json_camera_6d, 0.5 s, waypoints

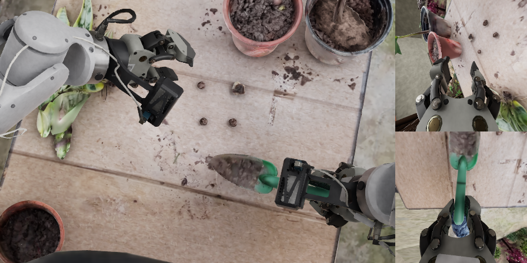R 192 101 946, -37 11 92, 25 -95 21, 23. L -30 -110 949, 77 -3 63, -47 65 60, 45. Camera 1024, 0 -20 -98
{"right": {"position": [0.192, 0.101, 0.946], "rotation": [-0.894, -0.309, -0.325, 0.250, -0.945, 0.210], "gripper": 0.023}, "left": {"position": [-0.030, -0.110, 0.949], "rotation": [0.430, 0.760, -0.488, -0.467, 0.649, 0.601], "gripper": 0.045}}

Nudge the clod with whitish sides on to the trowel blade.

{"right": {"position": [0.247, -0.012, 0.952], "rotation": [-0.950, -0.258, -0.175, 0.217, -0.951, 0.220], "gripper": 0.000}, "left": {"position": [0.039, -0.093, 0.986], "rotation": [0.080, 0.960, -0.269, -0.724, 0.242, 0.646], "gripper": 0.045}}
